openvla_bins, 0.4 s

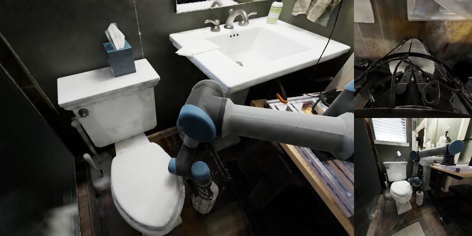R 165 400 984, 22 60 77, -46 -63 63, 1. Camera 1275, 0 -69 -72

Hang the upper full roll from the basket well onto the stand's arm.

129 130 130 128 128 128 1
